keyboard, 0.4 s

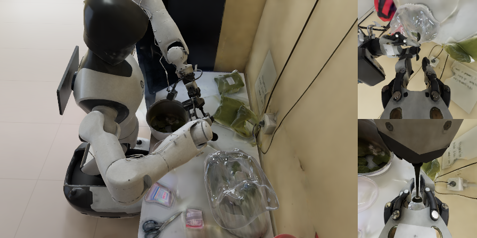R 131 882 652, 23 60 77, 87 -47 11, 14. L 103 834 696, 42 64 -64, 23 61 76, 23. Camera 1147, 0 81 59, 100 -1 0

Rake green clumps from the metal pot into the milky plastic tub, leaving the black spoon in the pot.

R> a25 f17 s24 k2 e2 j6 x14 L> a11 r18 w17 z30
